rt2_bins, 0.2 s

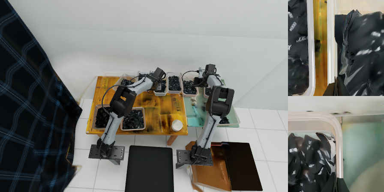R 525 -328 45, 46 12 -88, 3 -99 -12, 2. L 467 -11 59, 46 -12 -88, -1 -99 13, 2. Camera -163 42 969, 52 2 -86, 6 -100 1

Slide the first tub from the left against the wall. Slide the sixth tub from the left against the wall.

0 135 131 128 127 128 125 255 139 127 128 128 128 127 255
